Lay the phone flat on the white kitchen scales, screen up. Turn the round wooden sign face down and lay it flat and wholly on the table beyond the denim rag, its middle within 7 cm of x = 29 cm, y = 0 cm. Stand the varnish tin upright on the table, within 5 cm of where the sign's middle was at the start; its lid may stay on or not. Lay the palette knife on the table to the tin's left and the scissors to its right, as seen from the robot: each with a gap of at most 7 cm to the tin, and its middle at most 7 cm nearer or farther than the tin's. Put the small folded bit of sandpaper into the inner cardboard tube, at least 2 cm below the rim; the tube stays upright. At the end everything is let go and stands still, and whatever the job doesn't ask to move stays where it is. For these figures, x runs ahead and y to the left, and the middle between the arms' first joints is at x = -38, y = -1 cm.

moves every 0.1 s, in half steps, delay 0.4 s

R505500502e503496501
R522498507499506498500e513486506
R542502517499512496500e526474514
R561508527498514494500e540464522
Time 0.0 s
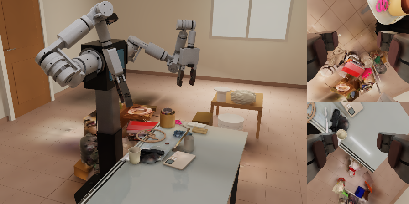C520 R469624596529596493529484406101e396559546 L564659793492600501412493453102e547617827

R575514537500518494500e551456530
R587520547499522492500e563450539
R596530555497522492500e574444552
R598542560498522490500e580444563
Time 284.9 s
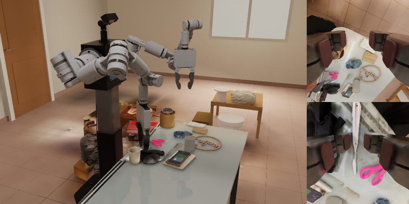C520 R487718650499600500469499595041e462558590 L559657765501600500600499498065e549608816

R500504500
hold
R500504500
hold
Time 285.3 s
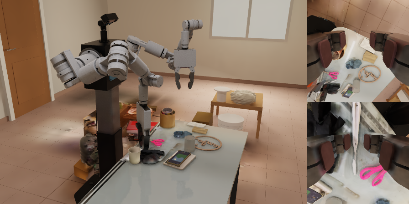C520 R487719650499600500469499595041e463558590 L559657765501600500600499498068e549608816

R500502500e501492508
R500504500e501492508
R500500500
R500500500
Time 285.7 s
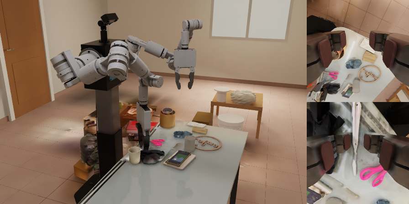C520 R487719650499600500469499595041e463558590 L559657765501600500600499498068e549608816

R500500500
R500498500
hold
hold
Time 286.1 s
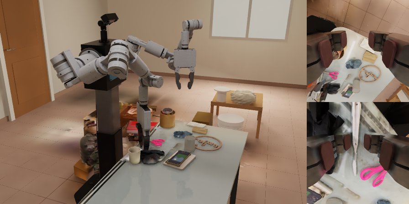C520 R487719650499600500469499595041e463557591 L559657765501600500600499498065e549608816

hold
hold
hold
hold
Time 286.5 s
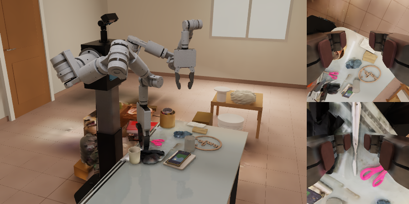C520 R487719650499600500469499595041e463557591 L559657765501600500600499498065e549608816

hold
hold
hold
hold
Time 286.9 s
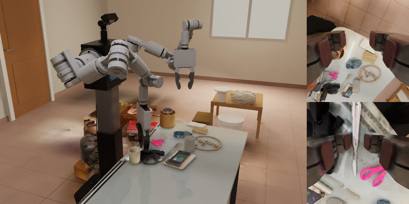C520 R487719650499600500469499595041e463557591 L559657765501600500600499498068e549608816

hold
hold
hold
hold
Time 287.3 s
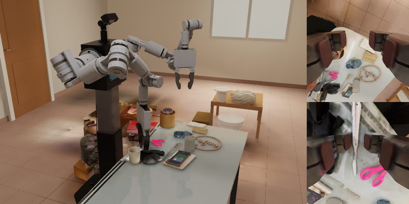C520 R487719650499600500469499595041e463557591 L559657765501600500600499498067e549608816

hold
hold
hold
hold
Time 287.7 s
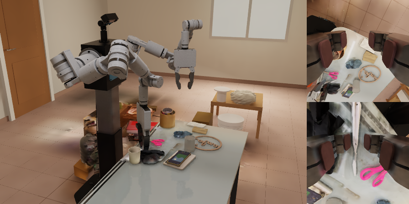C520 R487719650499600500469499595041e463557591 L559657765501600500600499498064e549608816

hold
hold
hold
hold
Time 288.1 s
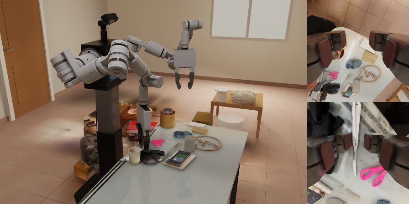C520 R487719650499600500469499595041e463557591 L559657765501600500600499498066e549608816

hold
hold
hold
hold
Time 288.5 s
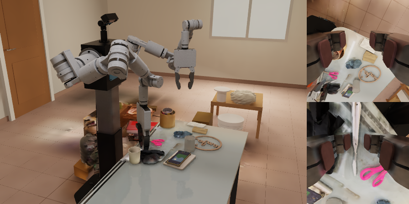C520 R487719650499600500469499595041e463557591 L559657765501600500600499498068e549608816

hold
hold
hold
hold
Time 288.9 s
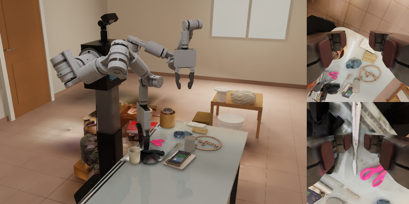C520 R487719650499600500469499595041e463557591 L559657765501600500600499498067e549608816

hold
hold
hold
hold
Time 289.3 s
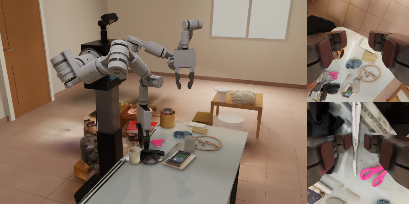C520 R487719650499600500469499595041e463557591 L559657765501600500600499498064e549608816

hold
hold
hold
hold
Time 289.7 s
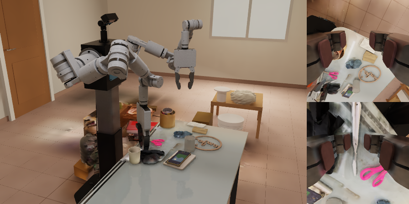C520 R487719650499600500469499595041e463557591 L559657765501600500600499498066e549608816

hold
R499500498500500500495
R500498500500500500495
R500500500500500500495
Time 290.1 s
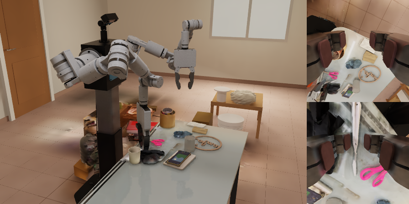C520 R487719650499600500469499595041e463557591 L559657765501600500600499498068e549608816

R500500500500500500495
R500500500500500500495
R500500500500500500495
hold
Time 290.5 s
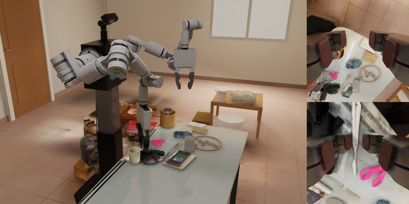C520 R487719650499600500469499595031e463557591 L559657765501600500600499498067e549608816

R500500500500500500495
R500500500500500500495
hold
hold
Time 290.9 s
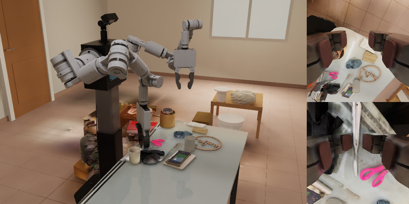C520 R487719650499600500469499595023e463557591 L559657765501600500600499498064e549608816

hold
hold
hold
hold
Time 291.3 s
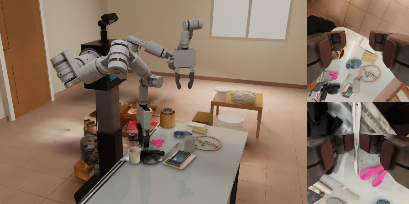C520 R487719650499600500469499595018e463557591 L559657765501600500600499498066e549608816

hold
hold
hold
hold
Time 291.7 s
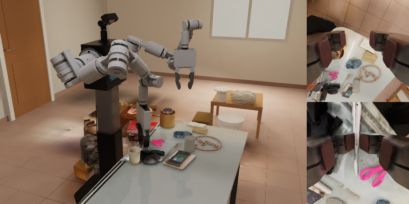C520 R487719650499600500469499595018e463557591 L559657765501600500600499498068e549608816

hold
hold
hold
hold
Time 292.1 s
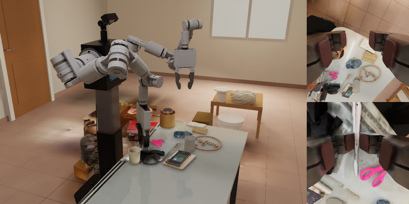C520 R487719650499600500469499595018e463557591 L559657765501600500600499498067e549608816

hold
hold
hold
hold
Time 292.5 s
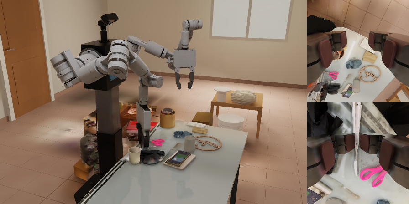C520 R487719650499600500469499595018e463557591 L559657765501600500600499498064e549608816

hold
hold
hold
hold
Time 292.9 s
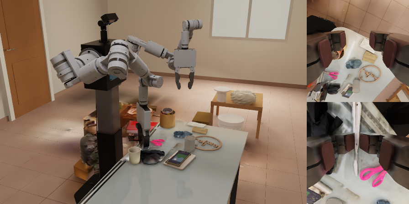C520 R487719650499600500469499595018e463557591 L559657765501600500600499498066e549608816

hold
hold
hold
hold
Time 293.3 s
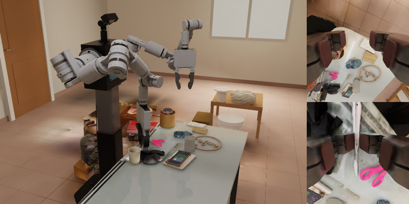C520 R487719650499600500469499595018e463557591 L559657765501600500600499498068e549608816

hold
hold
hold
hold
